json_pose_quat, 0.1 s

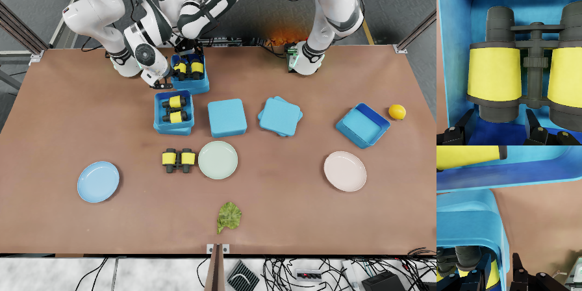R 144 -245 130, -47 -4 -88, 6 -100 2, 30. L 18 -122 109, -1 18 -98, 6 -98 -18, 62. Camera 823 19 936, -33 -1 -94, 0 100 -1
{"right": {"position": [0.144, -0.245, 0.130], "rotation": [0.015, 0.969, 0.027, -0.243], "gripper": 0.030}, "left": {"position": [0.018, -0.122, 0.109], "rotation": [0.093, -0.995, -0.033, 0.004], "gripper": 0.062}}

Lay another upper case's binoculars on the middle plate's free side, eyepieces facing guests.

{"right": {"position": [0.137, -0.242, 0.116], "rotation": [0.009, 0.970, 0.032, -0.240]}, "left": {"position": [0.021, -0.118, 0.100], "rotation": [0.086, -0.996, -0.033, 0.004]}}
